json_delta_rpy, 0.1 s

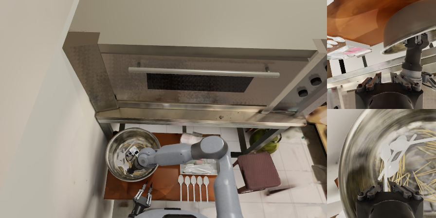R 345 235 30, -4 42 -91, 75 -60 -30, 17. L 253 100 189, 92 -32 -22, 37 90 24, 24. Camera 59 50 1316, 50 -1 -87, 1 -100 2

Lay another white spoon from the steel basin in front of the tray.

{"right": {"position": {"x": -0.2, "y": 1.0, "z": -1.8}, "grip": 0.20}}
